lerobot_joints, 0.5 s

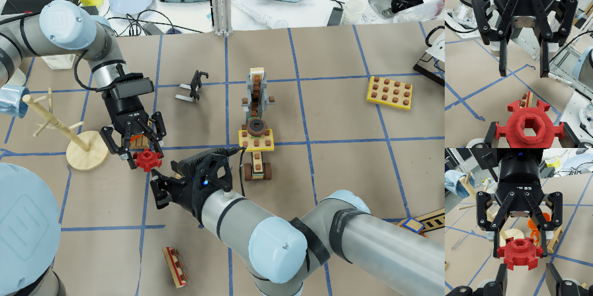R joints 125 -79 131 -203 -78 20, 384 122 252, 58 66 -47, 52 -75 -41, 43. L joints -88 -121 -77 -134 73 142, 422 174 218, -83 -33 -45, -52 74 43, 64. Camera 177 -20 802, 42 4 -91, -2 -100 -5
{"right_j1.pos": 124.6, "right_j2.pos": -79.5, "right_j3.pos": 131.2, "right_j4.pos": -203.0, "right_j5.pos": -78.1, "right_j6.pos": 19.9, "right_grip.pos": 49, "left_j1.pos": -88.1, "left_j2.pos": -120.9, "left_j3.pos": -76.6, "left_j4.pos": -133.9, "left_j5.pos": 73.1, "left_j6.pos": 142.4, "left_grip.pos": 73}

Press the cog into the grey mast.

{"right_j1.pos": 125.0, "right_j2.pos": -80.4, "right_j3.pos": 131.5, "right_j4.pos": -201.3, "right_j5.pos": -77.2, "right_j6.pos": 20.4, "right_grip.pos": 49, "left_j1.pos": -88.1, "left_j2.pos": -120.9, "left_j3.pos": -76.6, "left_j4.pos": -133.9, "left_j5.pos": 73.1, "left_j6.pos": 142.4, "left_grip.pos": 27}
